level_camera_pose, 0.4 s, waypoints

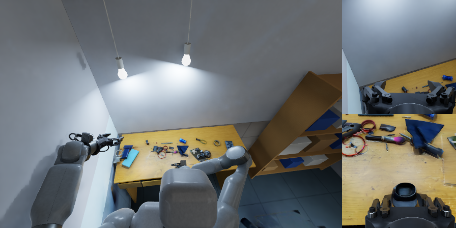R 88 1186 528, -7 86 51, 99 1 12, 50. L -315 694 503, 24 59 77, 96 -3 -27, 89. Camera 1212, 1 71 70, 100 -1 0
R522797382493586551599501512050 L421674376524559577596497473089

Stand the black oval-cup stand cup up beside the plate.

R522799382493586551599501512039
